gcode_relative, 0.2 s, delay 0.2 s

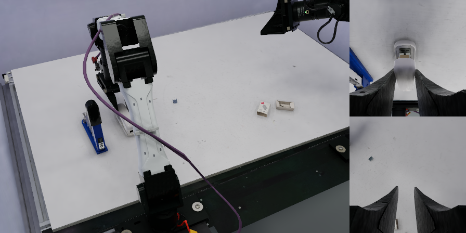R 354 -188 213, 72 59 -36, 52 -81 -27, 25. L 386 274 43, -4 1 -100, 2 -100 -1, 28. Camera -425 479 755, 67 -31 -67, -42 -91 0

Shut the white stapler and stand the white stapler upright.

T1 G91 G1 X0.0 Y0.0 Z0.0 A0.0 B0.0 C0.0 S25.6
T2 G91 G1 X0.2 Y-0.3 Z-0.1 A0.1 B0.1 C0.0 S0.0
